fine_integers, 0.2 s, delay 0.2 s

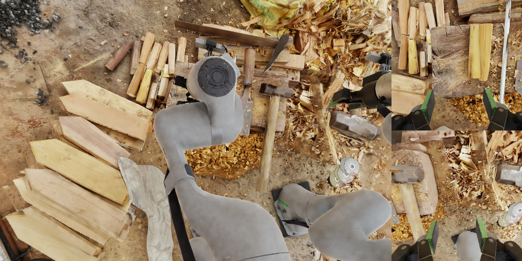R 353 -287 330, 0 1 -100, -41 -91 -1, 61. L 514 159 304, 23 -5 -97, -38 -92 -5, 76. Camera 328 275 1031, 7 -11 -99, -23 -97 9
35322,-28716,33039,-30669,6509,-39,6051,51367,15872,30387,30570,-6193,3670,7624

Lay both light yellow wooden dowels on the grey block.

35315,-28745,33042,-30670,6514,-45,6047,50288,16711,31359,29923,-6150,4459,7585
